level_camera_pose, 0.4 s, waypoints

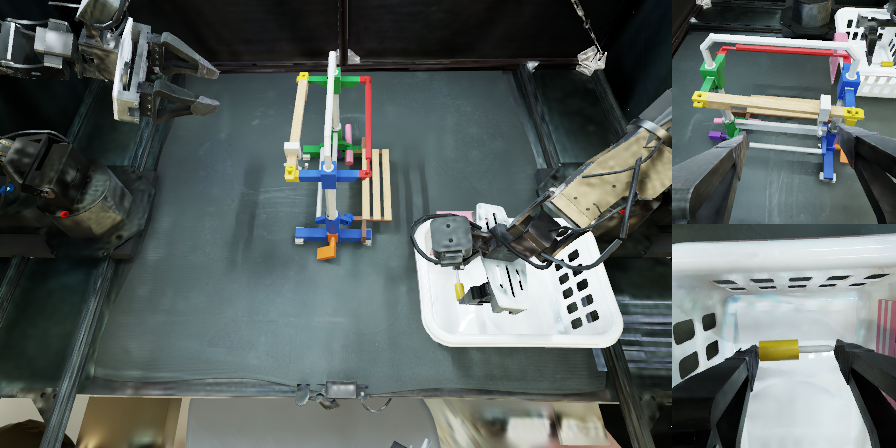R 181 585 226, -33 94 -2, 1 3 100, 49. L -178 379 429, 93 36 11, 13 -3 -99, 59. Camera 674, -2 87 50, 100 2 0
R545646307467594498501503600049 L456595357593536511513497401059

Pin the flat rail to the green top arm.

R537630305468595496496502600042 L456595357593536511514496401059
